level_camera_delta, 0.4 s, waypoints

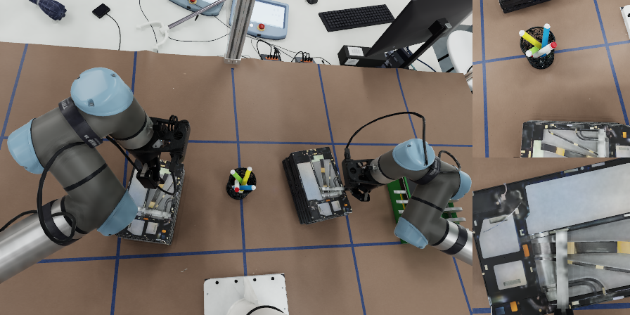R 528 855 263, 0 100 1, -3 -1 100, 8. L -63 690 246, 25 97 -3, -12 0 -99, 88. Camera 980, 16 92 37, 99 -17 0

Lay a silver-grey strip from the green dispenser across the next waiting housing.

R485500494500483500492 L500500500
